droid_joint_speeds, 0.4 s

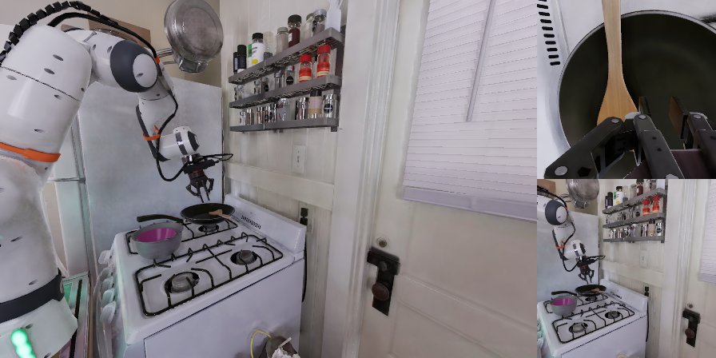R joints 3 24 38 -113 -40 127 -15, 515 341 167, 22 -20 -96, -95 17 -25, 26. Camera 151 -570 442, 63 76 -18, 77 -64 3

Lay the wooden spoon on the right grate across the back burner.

[-0.11, 0.16, 0.01, 0.25, 0.14, -0.21, -0.41, 0.71]
